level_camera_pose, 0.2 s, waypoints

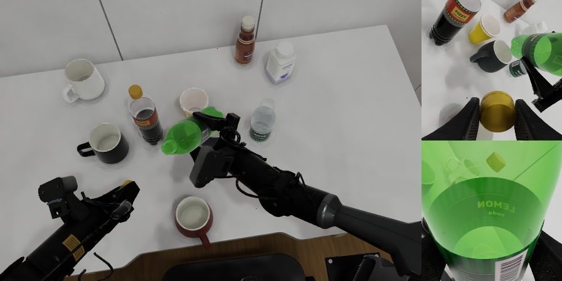R -33 658 305, -73 23 64, 35 -68 64, 59. L -154 628 170, 42 54 73, 76 -65 5, 28. Camera 895, 0 92 40, 100 0 0
R492665326427523564535432564059 L461657292542554573576435505028

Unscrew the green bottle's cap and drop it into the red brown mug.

R504665324429526565551455573019 L469663294541565563588454490000
